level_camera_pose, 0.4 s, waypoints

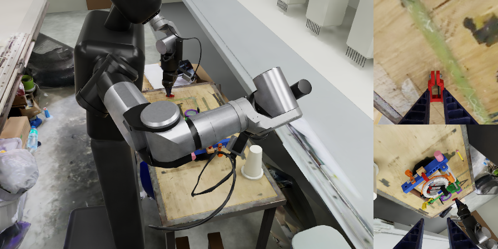R 117 603 758, -30 79 54, -90 -42 12, 30. L -91 884 1382, -1 100 1, -25 1 -97, 18. Camera 905, 0 62 79, 100 0 0
R529651439470579554410458512030 L477721596499600501475501403018

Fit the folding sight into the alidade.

R529651439470579554410458512024 L483704583503600498465500406000
